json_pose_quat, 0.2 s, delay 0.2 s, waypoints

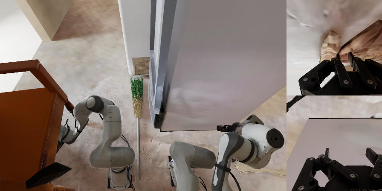R 141 -440 383, 47 0 -88, 1 100 0, 87. L 213 868 23, 31 70 -64, -89 45 6, 25. Camera -176 39 1238, 54 0 -84, -3 -100 -2
{"right": {"position": [0.141, -0.440, 0.383], "rotation": [0.245, 0.006, 0.970, 0.000], "gripper": 0.087}, "left": {"position": [0.213, 0.868, 0.023], "rotation": [0.346, -0.464, 0.778, 0.242], "gripper": 0.025}}

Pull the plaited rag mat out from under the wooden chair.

{"left": {"position": [0.210, 0.867, 0.018], "rotation": [0.341, -0.469, 0.778, 0.241], "gripper": 0.000}}
